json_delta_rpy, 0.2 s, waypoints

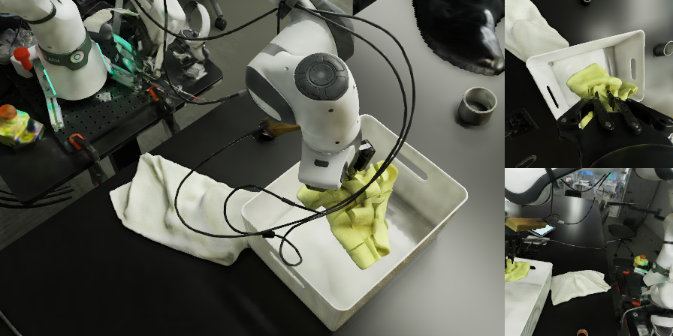R 704 212 259, 4 25 -97, 22 94 25, 24. Camera 1005 -240 1101, -43 34 -84, 63 78 0

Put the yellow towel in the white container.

{"arm": {"position": {"x": 1.0, "y": 4.2, "z": -59.9}, "rotation": {"roll": 0.3, "pitch": -1.1, "yaw": -0.3}, "grip": 0.00}}
